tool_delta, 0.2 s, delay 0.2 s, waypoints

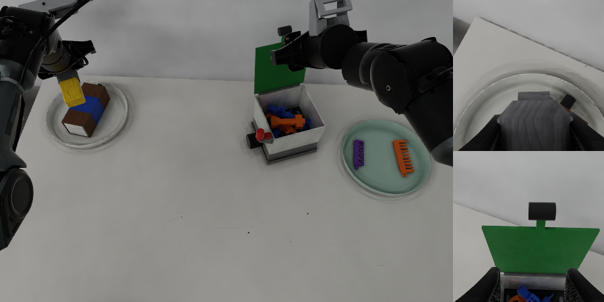R 120 421 442, -23 67 70, 95 1 30, 42. L -332 549 522, -19 86 48, 92 -1 39, 39. Camera 688, 0 86 51, 100 0 0

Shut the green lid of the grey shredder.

R522504497498511500499 L496500507500500500461
